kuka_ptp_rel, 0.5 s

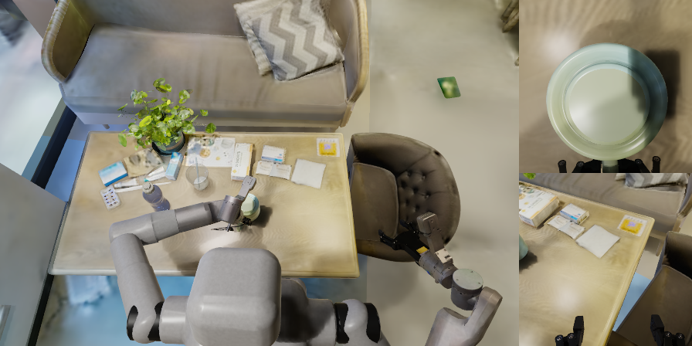R joints -52 31 76 -128 32 45 68, 260 -421 316, 74 35 -58, 42 -91 -1, 70. L joints -62 32 88 -102 -135 36 72, 366 62 53, 17 -7 -98, -35 -94 0, 16. Camera -7 -39 1275, 43 2 -90, 1 -100 -2

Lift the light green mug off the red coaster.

L: PTP_REL {A1 -1.79, A2 1.66, A3 -0.77, A4 -2.90, A5 -1.98, A6 0.76, A7 1.68}
L: GRIP(0.0)
